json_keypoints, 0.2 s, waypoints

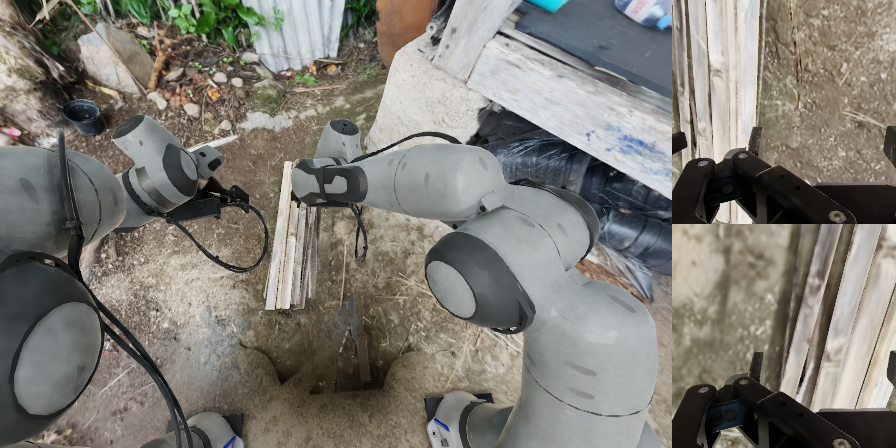R 614 39 51, -1 25 -97, -8 96 25, 88. L 552 259 127, 0 -28 -96, 0 96 -28, 87. Camera 130 26 838, 47 -7 -88, -7 -100 4
{"right": {"points": [615.4, 9.1, 166.9, 618.5, -12.5, 37.2, 610.2, 91.3, 64.3]}, "left": {"points": [551.6, 293.2, 242.3, 552.0, 310.7, 112.0, 552.1, 207.9, 142.3]}}

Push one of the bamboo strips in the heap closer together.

{"right": {"points": [621.8, 7.7, 165.5, 623.3, -12.8, 35.6, 619.0, 91.0, 63.8]}, "left": {"points": [551.7, 293.1, 242.3, 552.1, 310.6, 112.0, 552.1, 207.8, 142.3]}}
